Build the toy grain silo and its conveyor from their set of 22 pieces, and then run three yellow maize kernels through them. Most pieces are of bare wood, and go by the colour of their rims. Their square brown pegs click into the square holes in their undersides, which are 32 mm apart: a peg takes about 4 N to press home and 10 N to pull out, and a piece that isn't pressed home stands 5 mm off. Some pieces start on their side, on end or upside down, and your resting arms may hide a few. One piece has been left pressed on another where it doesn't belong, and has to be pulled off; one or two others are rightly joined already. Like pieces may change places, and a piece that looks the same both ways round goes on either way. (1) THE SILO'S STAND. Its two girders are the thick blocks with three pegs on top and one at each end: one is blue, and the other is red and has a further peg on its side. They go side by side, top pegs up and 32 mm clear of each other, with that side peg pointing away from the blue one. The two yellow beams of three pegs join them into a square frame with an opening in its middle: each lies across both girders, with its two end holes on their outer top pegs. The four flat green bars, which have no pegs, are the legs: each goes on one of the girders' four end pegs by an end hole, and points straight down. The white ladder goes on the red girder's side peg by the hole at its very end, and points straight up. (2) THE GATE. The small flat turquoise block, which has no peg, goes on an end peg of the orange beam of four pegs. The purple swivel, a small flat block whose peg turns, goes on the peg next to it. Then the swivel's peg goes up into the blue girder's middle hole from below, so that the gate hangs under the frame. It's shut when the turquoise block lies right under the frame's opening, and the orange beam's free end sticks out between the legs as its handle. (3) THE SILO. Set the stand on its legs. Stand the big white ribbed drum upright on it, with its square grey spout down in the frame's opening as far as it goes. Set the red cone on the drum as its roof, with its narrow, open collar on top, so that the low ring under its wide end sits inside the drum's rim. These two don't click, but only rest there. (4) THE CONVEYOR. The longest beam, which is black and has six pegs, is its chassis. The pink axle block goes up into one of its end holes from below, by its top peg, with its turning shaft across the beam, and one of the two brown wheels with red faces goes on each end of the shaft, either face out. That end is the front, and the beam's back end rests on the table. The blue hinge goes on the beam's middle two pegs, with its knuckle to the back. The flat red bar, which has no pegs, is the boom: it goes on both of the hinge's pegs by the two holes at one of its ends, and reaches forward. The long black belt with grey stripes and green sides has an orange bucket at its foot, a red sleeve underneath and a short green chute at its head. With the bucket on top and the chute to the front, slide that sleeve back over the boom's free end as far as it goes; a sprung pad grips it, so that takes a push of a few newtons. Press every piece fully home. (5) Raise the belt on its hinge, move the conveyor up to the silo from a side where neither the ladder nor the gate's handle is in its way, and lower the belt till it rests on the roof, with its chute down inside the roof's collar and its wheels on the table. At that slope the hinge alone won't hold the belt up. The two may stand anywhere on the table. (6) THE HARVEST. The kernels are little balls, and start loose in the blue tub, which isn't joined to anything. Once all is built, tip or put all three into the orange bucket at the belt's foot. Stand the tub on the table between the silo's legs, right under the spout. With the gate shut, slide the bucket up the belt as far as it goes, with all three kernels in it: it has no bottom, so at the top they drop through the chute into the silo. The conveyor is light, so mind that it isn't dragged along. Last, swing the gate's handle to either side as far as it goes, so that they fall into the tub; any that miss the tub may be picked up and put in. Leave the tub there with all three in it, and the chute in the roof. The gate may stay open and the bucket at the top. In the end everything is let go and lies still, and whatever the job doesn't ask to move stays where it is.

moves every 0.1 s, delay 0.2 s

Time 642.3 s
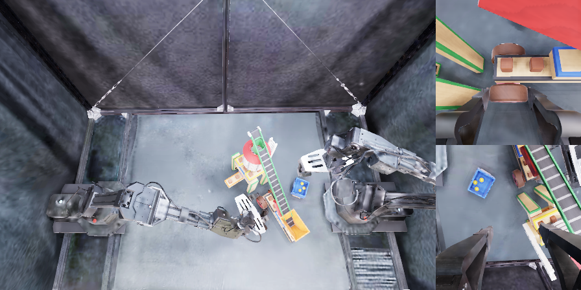C566 R564699316483598489404481480054 L538757303545571554551529419051

R491497526477508498500
R491497527477508498500
R490498528477508498500
R489499529477508498500
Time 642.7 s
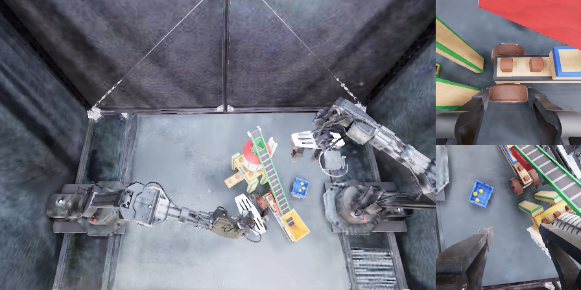C566 R562700325486593465402482494054 L538757303545571554551529419051

R486503530477508498500
R483507532477508499500
R480512532479507499500
R479516532482507499500
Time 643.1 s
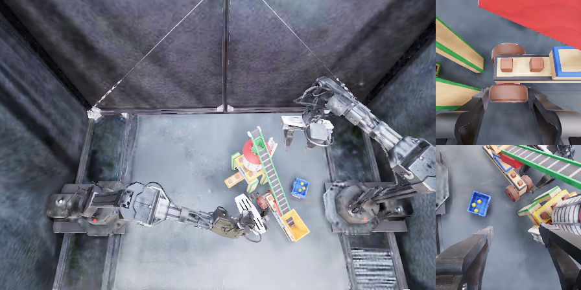C566 R557702335486580442401487506054 L538757303545571554551529419051

R482514525486506499500
R481516523488506500500
R480520522490505500500
R478523522490505500500
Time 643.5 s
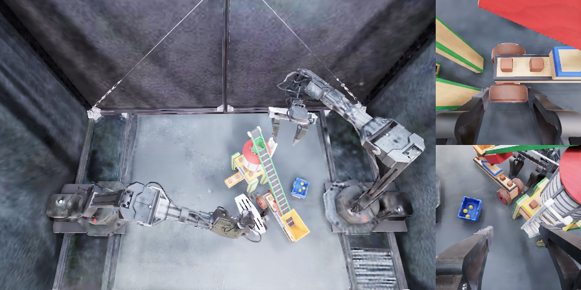C566 R550709343485567427401493514054 L538757303545571554551529419051

R484515517494504500500
R484515517494504500500
R481517519493504501500
R478522521491504500500
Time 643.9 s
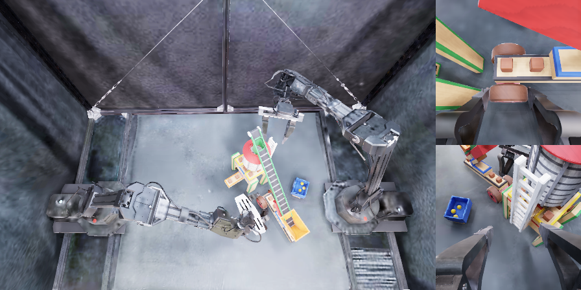C566 R544718349483559421402497518054 L538757303545571554551529419051

R484513515494504501500
R480510513495503501500
R473509514496503501500
R467512515495503501500
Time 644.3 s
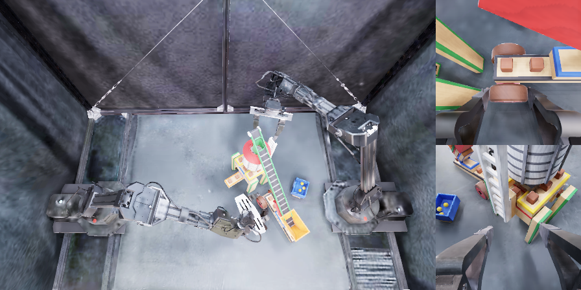C566 R537726354482552417402500522054 L538757303545571554551529419051

R462505509497501501500
R461499504
R464494502
R471492501501500503500
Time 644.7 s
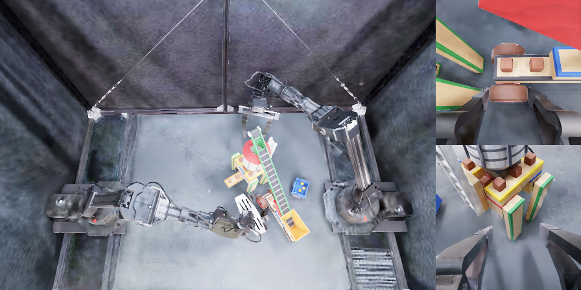C566 R526732358480548415403503524054 L538757303545571554551529419051

R478493499501501503500
R483494499501501503500
R485493498
R487493498
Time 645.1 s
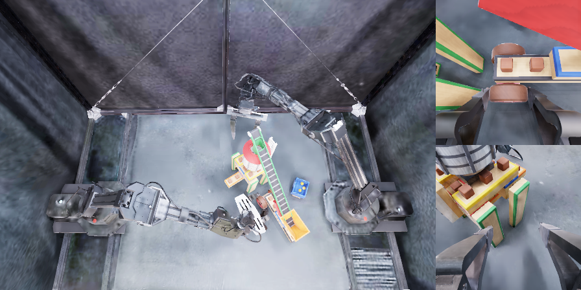C566 R517733357481548414403503523054 L538757303545571554551529419051

R488493498
R490492499
R490492499
R490492499
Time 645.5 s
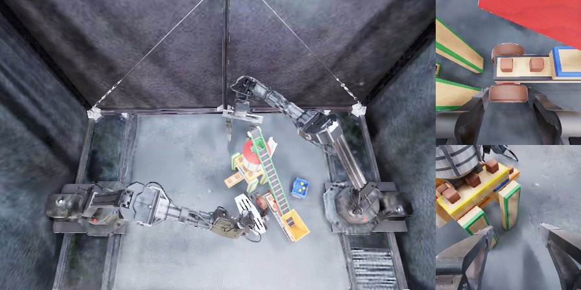C566 R513734356481548414403503523054 L538757303545571554551529419051

R491491500
R494490501
R496490502
R497489502
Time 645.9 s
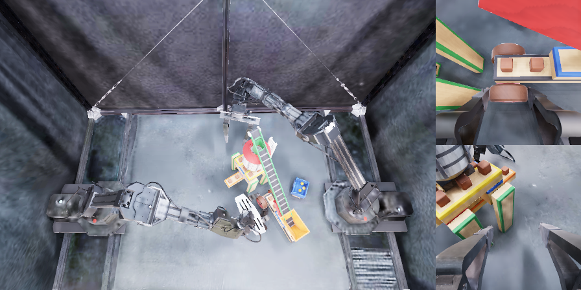C566 R511735355481548414403503523054 L538757303545571554551529419051

R498489501
R498489502
R499490502
R499490501
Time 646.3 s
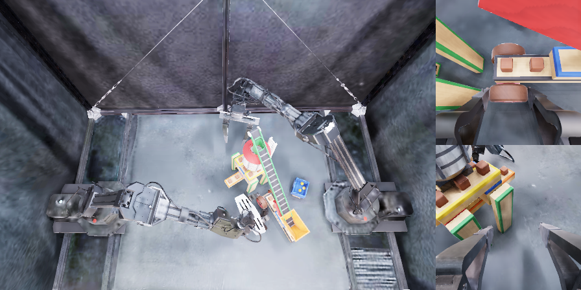C566 R510735355481548414403503523054 L538757303545571554551529419051

R499491502
R499491502
R500493501
R501496501
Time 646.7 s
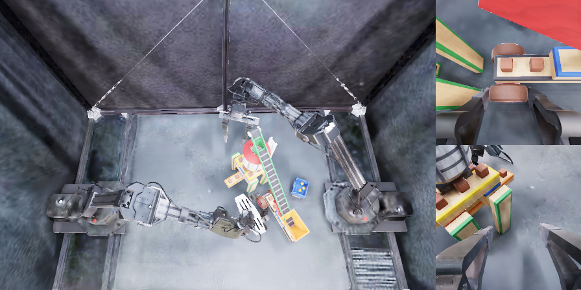C566 R510734355480547414403502524054 L538757303545571554551529419051

R501497501
hold
hold
hold
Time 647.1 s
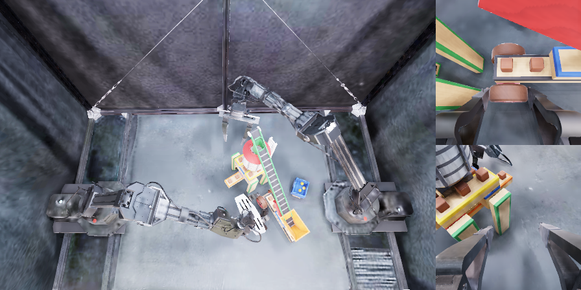C566 R510732355479548415403500524054 L538757303545571554551529419051

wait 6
L500500500500500500514
L500499500500500500509
L499500500500500500508
L498500495
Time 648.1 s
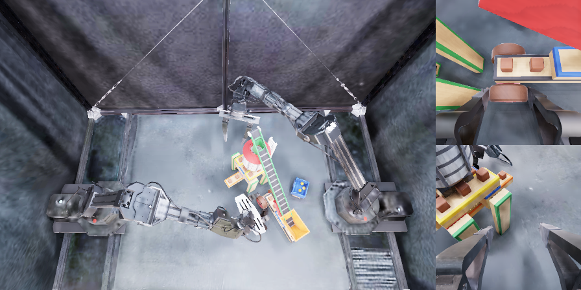C566 R510733355479548415403501524054 L538757304544572554551529419055

L493492486
L488482480
L487467476503502501500
L487459472506502502500
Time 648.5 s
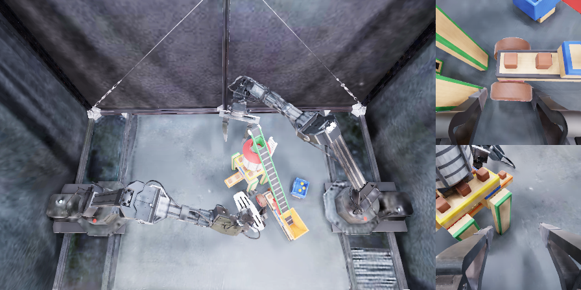C566 R510733355479548415403501524054 L536758306542572555552530420059

L493457477511502504500
L499457484514501506500
L504456488516501507500
L502462491518501508500
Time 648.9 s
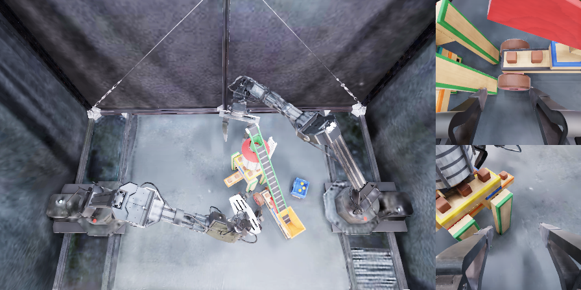C566 R510733355479548415403501524054 L531751304537571560551539423059

L501468491518501510500
L501468491518501510500
L502472496517501509500
L504476500516502507500
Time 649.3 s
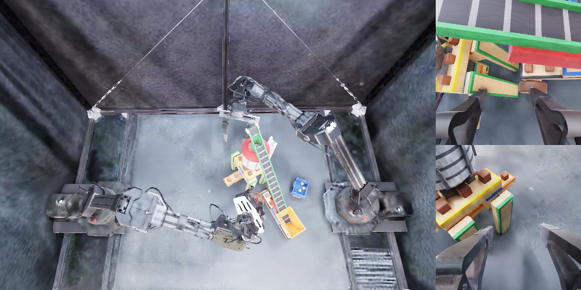C566 R510733355479548415403501524054 L531738306526560576545562436059

L505484496510502504500
L505489490505503500500
L504492488502503499500
L504493489501503499500
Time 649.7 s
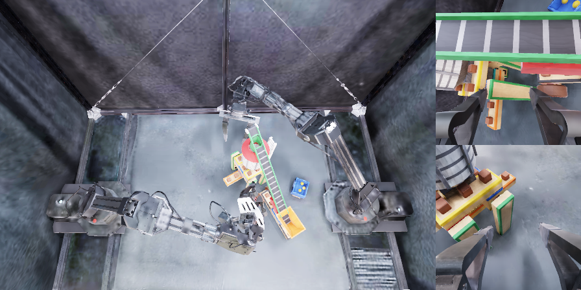C566 R510733355479548415403501524054 L531734308519550584539575446059

L503493487501503499500
L503494487501503499500
L503494489501503498500
L502496490
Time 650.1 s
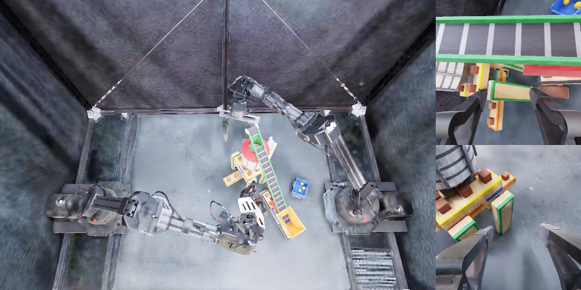C566 R510733355479548415403501524054 L531733309519549585538576447059

L501497494
L501498497
hold
hold
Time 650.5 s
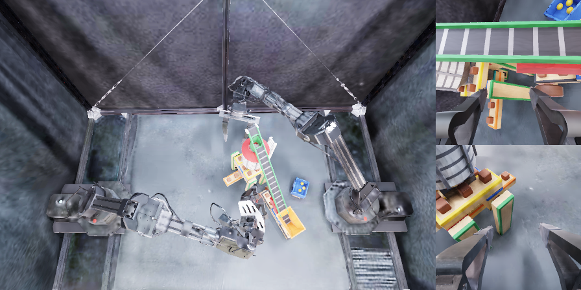C566 R510733355479548415403501524054 L532732306522548585538576447059

hold
R499502497500500500460 L500499501500499500460
R498504494500501500460 L500500503500499500460
R498505490500500500460 L500500504499499500460
R497505488500499500477 L500502505499500500473
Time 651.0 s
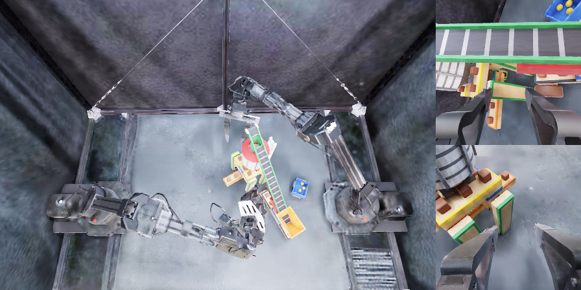C566 R510733355479548415403501525032 L532732306522548585538576447037

R498505487500499500492 L500503506499500500487
R497505485 L500504510
R497505484 L498503513
R498505485 L498504514
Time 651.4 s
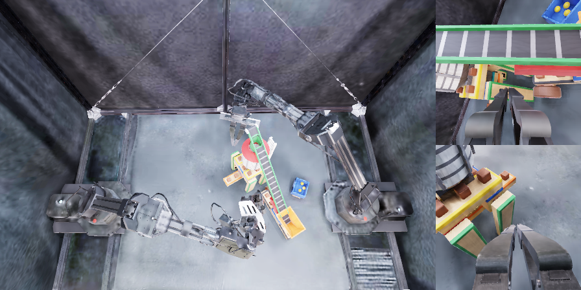C566 R510735353478548415403501526000 L532732306523549584538575446000

R498504486 L498504515
R498504487 L499502514
R499504489 L498501511
R498503489 L498500511
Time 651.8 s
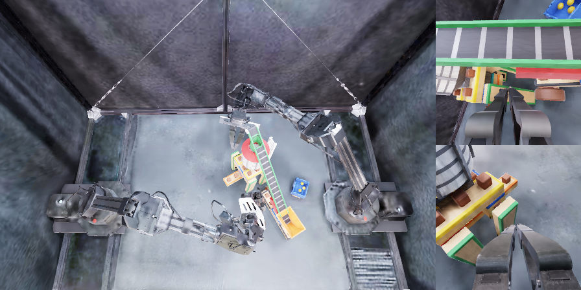C566 R510736349478548415403501526000 L533734308523549584538575446000

R498503488 L498500511
R498503488 L498499512
R498502491 L498499510
R499501494 L498498507
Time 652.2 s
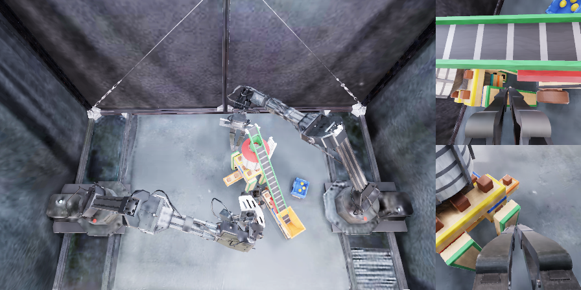C566 R510737347478548415403501526000 L533735311523549584537576446000

R499501495 L497497506
R499502495 L497497505
R499501494 L498496504
R499501496 L498498504
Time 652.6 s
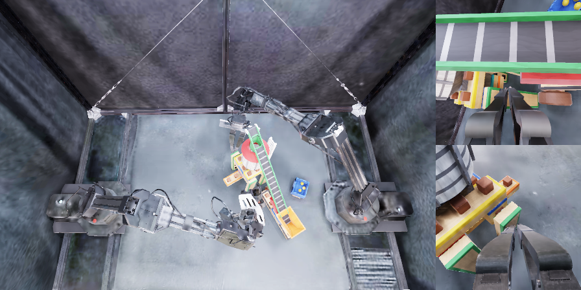C566 R510737346478548415403501526000 L533735312522549584537576446000

R499500496 L499500503
R499500497 L499500502
R500500498
hold
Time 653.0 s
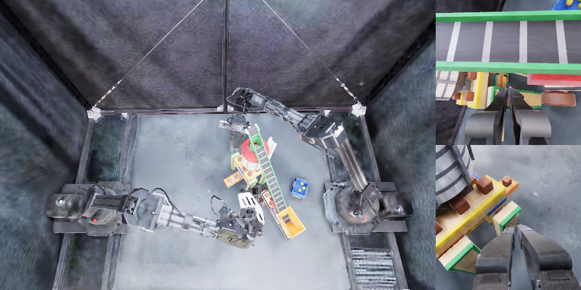C566 R509737345478548415403501525000 L532735313522549584538575446000

R500501498
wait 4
R500500498 L499500502
R500500497 L499500503
R500500497 L499499504
R500500497 L498500505
R500499496 L498500507
R500500496 L498501509
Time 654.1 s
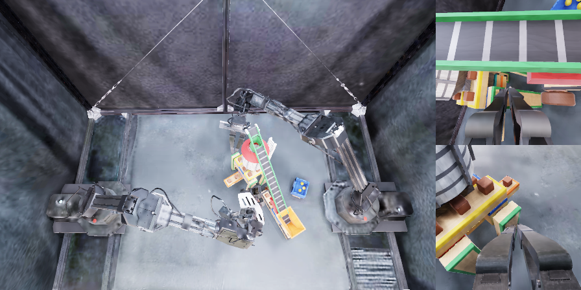C566 R510737345478548415403501525000 L532735312523549584537575446000

R500500496 L498500510
R499500494 L497500511
R500500494 L497500513
R500500494 L497500514
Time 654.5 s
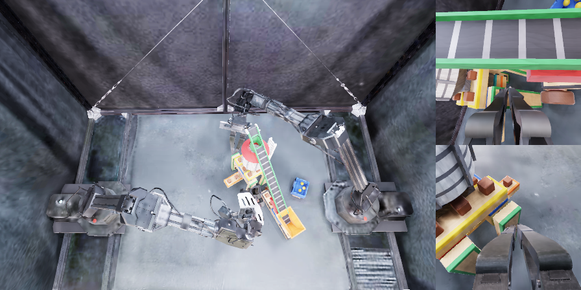C566 R510737345478548415403501526000 L532735312524549584537575445000

R500500493 L497501516
R499500494 L497500517501497500500
R499500495 L497500517501497500500
R499500495 L496501517501497500500
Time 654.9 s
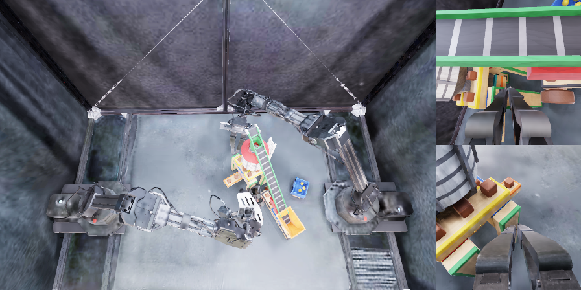C566 R510737344478548415403501526000 L532735312524549583536575445000

R499500495 L497500517501497500500
R499500495 L497500517501496501500
R499500495 L497500516501496501500
R498499495 L497500517501496500500
